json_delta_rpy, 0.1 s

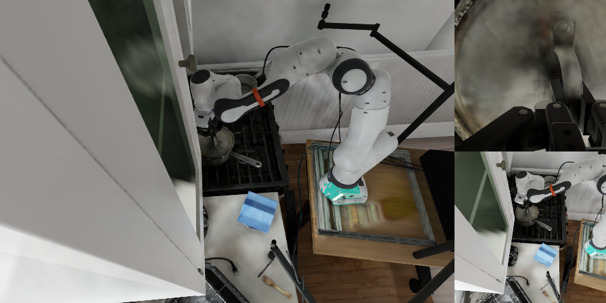R 596 -87 172, -8 2 -100, -83 -55 5, 13. Camera 464 556 1129, 5 -51 -86, -99 -10 0

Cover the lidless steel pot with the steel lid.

{"arm": {"grip": 0.00}}
